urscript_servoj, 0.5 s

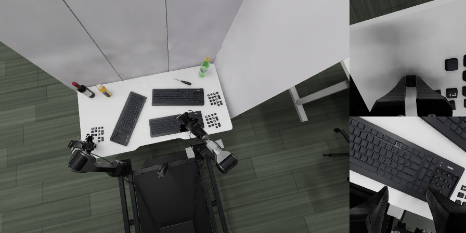R joints 27 68 -38 -4 52 5, 206 -214 140, 26 12 -96, 40 -91 0, 58. L joints 46 104 -46 -2 36 -29, 188 509 14, 0 0 -100, 98 -19 0, 15. Camera 49 -102 1230, 20 -4 -98, -19 -98 0
servoj([0.4716, 1.1867, -0.6711, -0.0659, 0.9012, 0.0956]) # right
rq_move(103) # right
servoj([0.7986, 1.8146, -0.8059, -0.0434, 0.6233, -0.4989]) # left
rq_move(217) # left

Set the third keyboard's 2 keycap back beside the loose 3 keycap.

rq_move(102) # right
servoj([0.8037, 1.7474, -0.7807, -0.0520, 0.6235, -0.4884]) # left
rq_move(230) # left
